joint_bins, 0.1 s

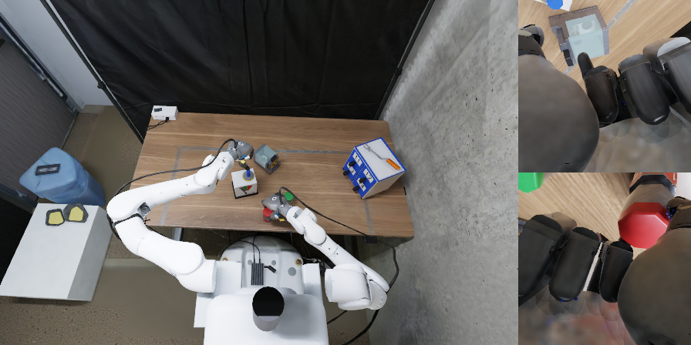R joints -63 -41 -32 -142 -65 -8 53, 359 -8 80, -1 -1 -100, -94 -33 1, 46, tips -62 -138 229, -59 -196 229, -27 -140 130, -8 -146 122, 9 -152 116. L joints -25 67 90 -137 9 41 -28, 531 98 251, -1 0 -100, 100 -8 -1, 42, tips -63 146 219, -63 199 219, -28 152 127, -8 157 118, 9 162 111. Camera -86 39 1314, 47 1 -88, 3 -100 1

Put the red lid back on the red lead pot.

128 128 128 128 128 128 128 0 128 128 128 128 128 128 128 128 128 128 128 128 128 128 128 128 128 128 128 128 128 128 116 128 128 128 128 128 128 128 128 128 128 128 128 128 128 128
